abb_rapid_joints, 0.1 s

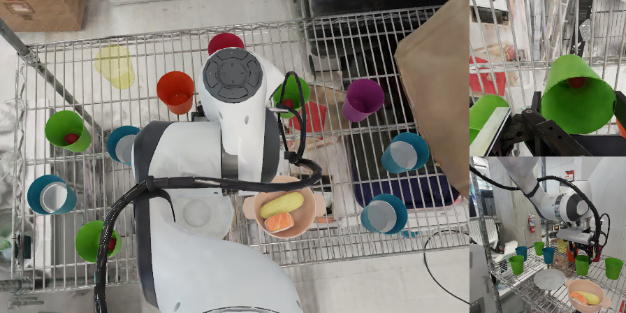R joints 2 62 -5 -68 5 139 -2, 795 -23 73, 15 -1 -99, 3 100 -1, 74. Camera 531 -2 855, 25 -2 -97, -8 -100 0
MoveAbsJ [1.6,62.2,-4.5,-67.8,4.6,138.8,-1.8], vmax, fine, tool0;
g_MoveTo 74.2;

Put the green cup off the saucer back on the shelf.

MoveAbsJ [0.6,63.8,-3.5,-65.7,5.2,140.0,-3.1], vmax, fine, tool0;
g_MoveTo 33.4;
